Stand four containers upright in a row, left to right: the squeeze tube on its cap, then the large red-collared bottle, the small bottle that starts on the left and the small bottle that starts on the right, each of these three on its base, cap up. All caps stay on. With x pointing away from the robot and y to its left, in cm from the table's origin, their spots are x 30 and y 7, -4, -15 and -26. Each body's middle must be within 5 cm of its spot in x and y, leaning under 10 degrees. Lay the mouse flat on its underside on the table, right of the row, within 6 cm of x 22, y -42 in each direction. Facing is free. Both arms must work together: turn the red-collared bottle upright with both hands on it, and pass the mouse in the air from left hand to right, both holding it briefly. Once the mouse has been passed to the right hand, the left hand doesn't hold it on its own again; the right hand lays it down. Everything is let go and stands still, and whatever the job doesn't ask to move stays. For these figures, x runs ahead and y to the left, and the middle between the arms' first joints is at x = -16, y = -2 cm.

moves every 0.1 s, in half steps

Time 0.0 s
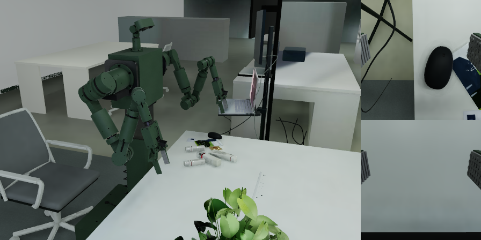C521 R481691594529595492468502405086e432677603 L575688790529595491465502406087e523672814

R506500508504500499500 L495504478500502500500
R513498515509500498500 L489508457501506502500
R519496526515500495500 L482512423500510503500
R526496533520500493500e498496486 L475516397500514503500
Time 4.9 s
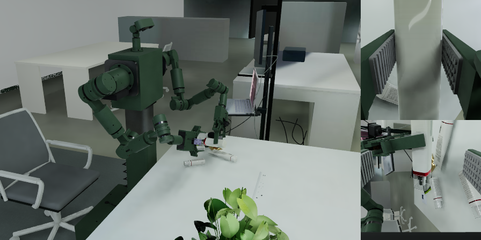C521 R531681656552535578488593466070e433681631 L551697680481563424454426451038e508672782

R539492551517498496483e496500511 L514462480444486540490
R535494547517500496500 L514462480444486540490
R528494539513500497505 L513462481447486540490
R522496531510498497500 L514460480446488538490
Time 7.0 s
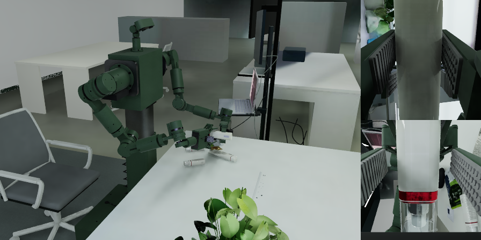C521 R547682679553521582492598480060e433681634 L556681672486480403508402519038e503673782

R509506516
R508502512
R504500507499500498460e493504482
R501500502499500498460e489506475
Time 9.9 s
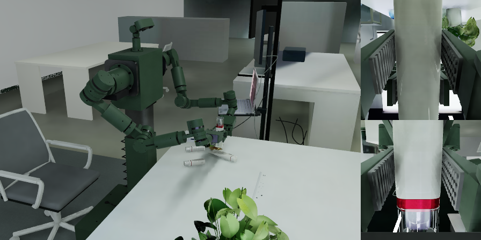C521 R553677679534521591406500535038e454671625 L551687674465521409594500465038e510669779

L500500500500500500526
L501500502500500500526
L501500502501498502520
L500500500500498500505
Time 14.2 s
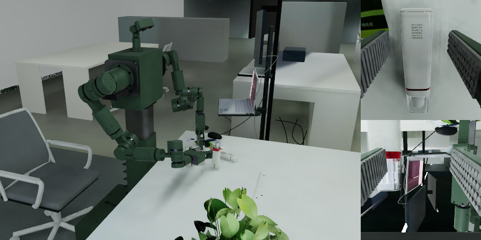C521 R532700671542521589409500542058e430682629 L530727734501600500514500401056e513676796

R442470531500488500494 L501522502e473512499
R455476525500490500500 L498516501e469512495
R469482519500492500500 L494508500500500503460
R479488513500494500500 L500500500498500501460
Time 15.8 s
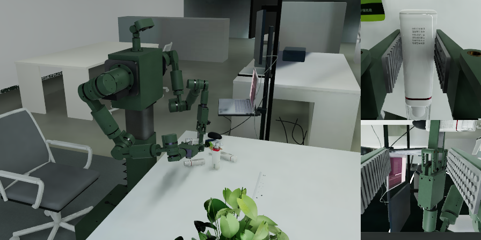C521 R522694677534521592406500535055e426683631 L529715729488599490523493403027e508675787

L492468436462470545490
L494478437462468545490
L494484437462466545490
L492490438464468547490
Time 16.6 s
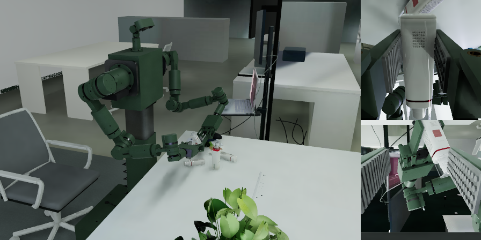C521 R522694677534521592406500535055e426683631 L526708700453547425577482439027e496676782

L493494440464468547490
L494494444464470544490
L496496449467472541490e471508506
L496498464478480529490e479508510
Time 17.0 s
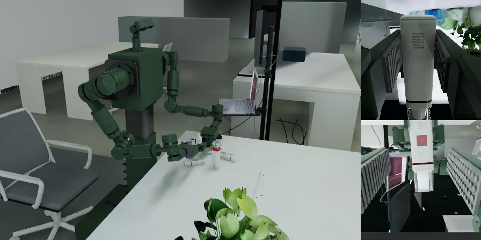C521 R522694677534521592406500535055e426683631 L526707688462511408592496462027e489677782

L496500480487490519490
L498500488492496509490
hold
hold
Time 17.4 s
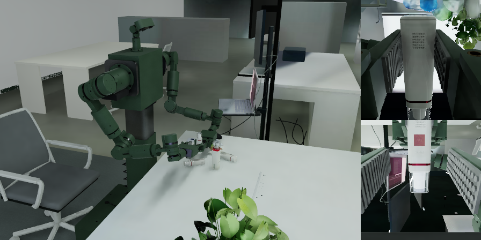C521 R522694677534521592406500535055e426683631 L525707686464504407593500464027e488677783

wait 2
R507504518
R513508536
R515510545
R516510547
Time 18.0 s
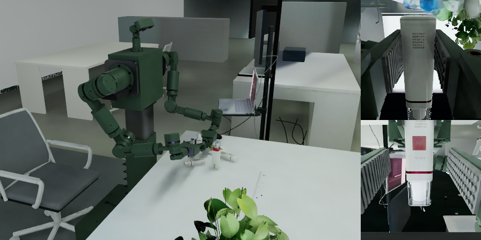C521 R525696683534521592406500535055e427683634 L525707686464504407593500464027e488677783

R510508536
R506506526
R506504519
R505502515
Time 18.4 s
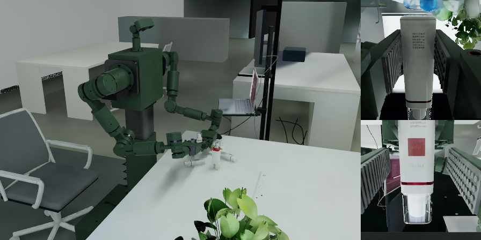C521 R527697690534521592406500535055e428682638 L525707686464504407593500464027e488677783

R502502506500500500460
R500502500500500500460
R500500500500500500460
R500500500500500500473
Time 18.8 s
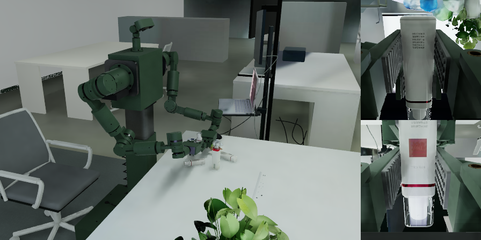C521 R527697691534521592406499535026e428682638 L525707686464504407593500464027e488677783

R500500500500500500474
R500500500500500500474
R500500500500500500505 L501500502500498500530
L501500502500500500530
L500500500500500500527
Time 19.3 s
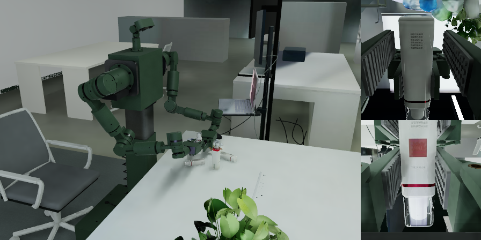C521 R527697691534521592406500535026e427682638 L525707686465504406594500465051e488678783

L500500500502500499509
R494504481500504500500 L505500522
R489506462500506500500 L514498541
R481510435500510500500 L530498563502504493500
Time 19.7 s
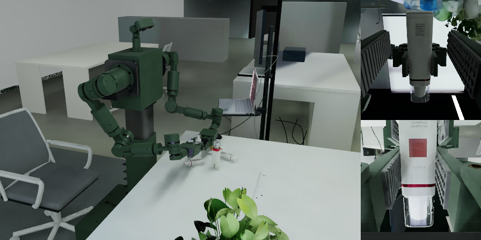C521 R525698684537521590408499538027e425683636 L528706693464505407593499464055e491678786

R474514411499514498500 L540496581504508486500e550510552
R495522399499516498500 L547498558507520465500e582496543
R517528394500518500500 L546502532511534448500
R545528414500518500500 L546498516513536444516
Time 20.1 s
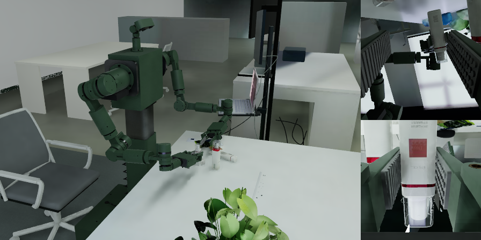C521 R524702665547521586412500548027e420685630 L536706703453519414584480449055e505677793

R568528434500516500500 L545498509513534444516
R560526454500512500500 L541498505511536446512
R548522467500508500500 L539498503511536446500
R533522480 L541498502513534444500
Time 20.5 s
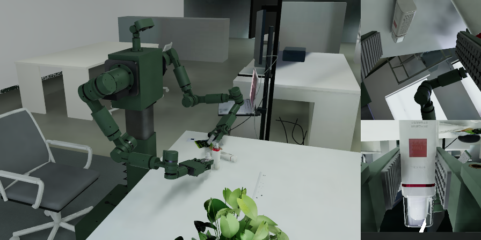C521 R538709654555521581418499557027e427683624 L546706705446553434547454425069e524666791

R522524486499504498500 L538498499513534444500
R512522492 L540496497511536446500
R503520497 L540496497511536446500
R502516499 L539498496513536444500
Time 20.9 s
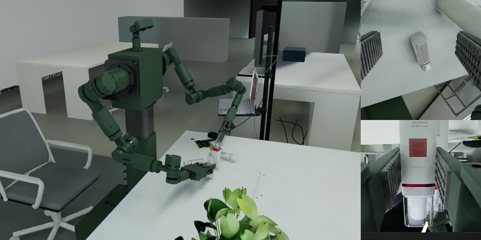C521 R540714652557521580419500558027e429683623 L554706704459579454503451413069e532658787

R500514500 L539498496511536446500
R500510500 L539496496511534446500
R502506499 L539498496511534446500
R500504497500500500529 L539498496511536446500
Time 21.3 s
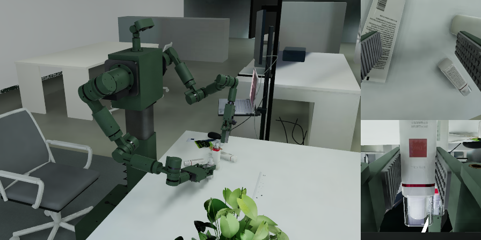C521 R540716652557521580419500558030e429683623 L563706704487594470460467414069e535655785

R499502498500500500529 L539496496513536444500
R500500500500500500521 L536496496511534448500
R500500500500500500505 L531498497511530454500
L521498497507522468500e491512502
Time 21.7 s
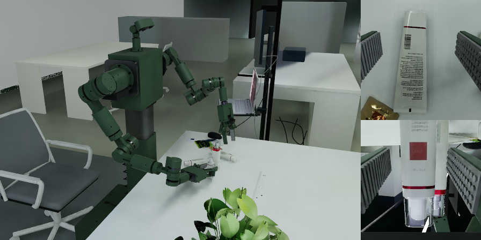C521 R540716652557521580419500558054e429683622 L571705703516596478433494426069e536655785

L513498497503514479500e489514499
L506500498502506490500
hold
hold
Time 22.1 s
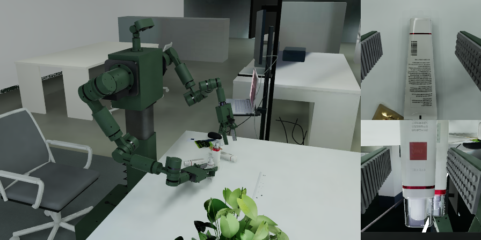C521 R540716652557521580419500558054e429683622 L572705703522595478429500429069e534657786

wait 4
R495498494 L491518508
R491496487 L483536514497500497500
R487492479 L477558522
R482488476 L471578528499500498500
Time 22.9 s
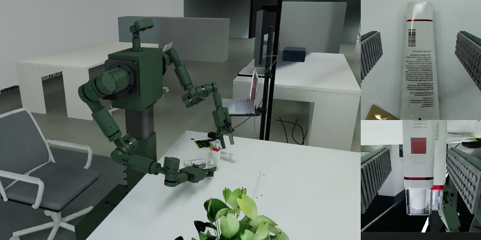C521 R538715649557521580419500558054e428683621 L569713705523595477429500429069e531662791

R480486470 L482570518e450550524
R477486467 L492558509e453538506
R481488472 L493544501
R485490476 L497532500
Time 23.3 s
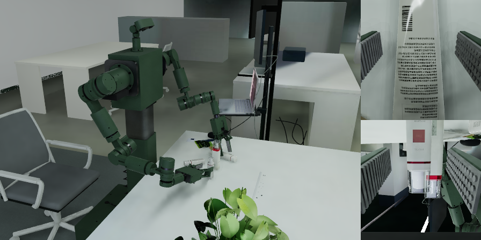C521 R533711642557521580419500558054e425683618 L567726707524594477429500429069e523670794

R487492482 L498522501
R490494485 L498516501e479512497
R496498493 L500508500500500500460e478512493
L497502500498500501460
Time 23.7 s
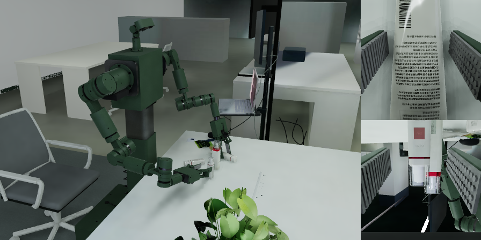C521 R532711640557521580419500558054e424684617 L567729708524594476429500429049e520671794

L498500501500500500460
L500500500500500500462
L500500500500500500462
L498500501500500500462
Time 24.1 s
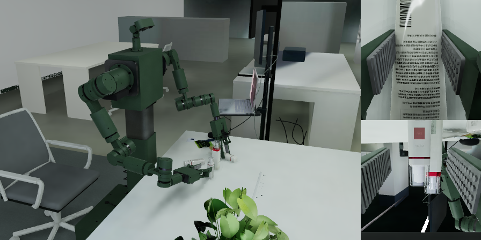C521 R532711640557521580419500558054e425683616 L567729708524594476429500429040e520671793

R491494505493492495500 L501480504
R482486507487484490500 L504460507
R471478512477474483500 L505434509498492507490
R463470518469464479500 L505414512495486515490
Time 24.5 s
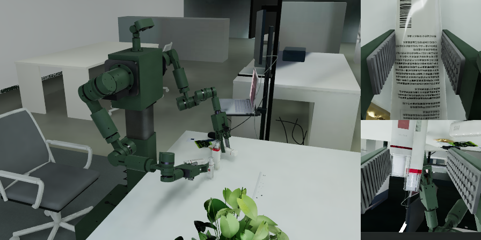C521 R526707643545527585411515543054e427682613 L567718710520595477433496426039e523669791

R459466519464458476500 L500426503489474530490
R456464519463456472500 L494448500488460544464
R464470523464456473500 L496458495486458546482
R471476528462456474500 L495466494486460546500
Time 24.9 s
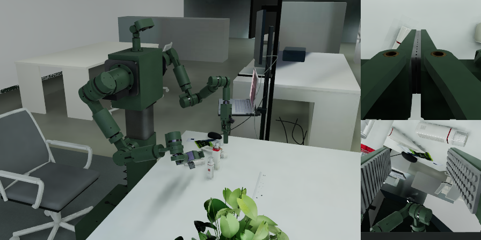C521 R517700648522546586409540502054e433679607 L566707711496595470462471412000e526663784

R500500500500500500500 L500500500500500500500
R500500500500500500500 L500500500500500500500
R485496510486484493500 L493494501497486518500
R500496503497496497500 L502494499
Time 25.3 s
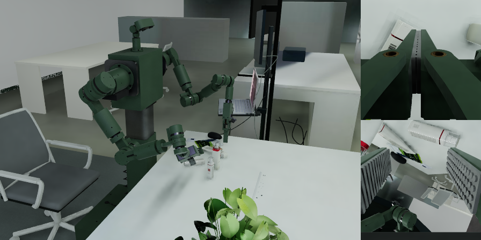C521 R516699649520548585409542497054e435678606 L565707711492595469467468411000e526661782

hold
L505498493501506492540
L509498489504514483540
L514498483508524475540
